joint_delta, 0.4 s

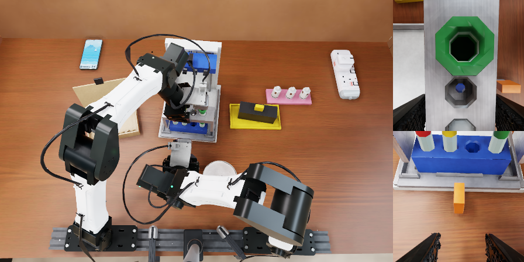R joints 70 104 53 -22 47 66, 237 23 72, 76 -7 -65, -9 -100 1, 35. L joints -26 118 98 -60 20 68, 365 13 121, -1 -37 -93, -100 9 -3, 50. Camera -44 -21 886, 41 1 -91, 1 -100 0

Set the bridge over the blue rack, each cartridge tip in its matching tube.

R500499501500500501501 L500541505498496496457
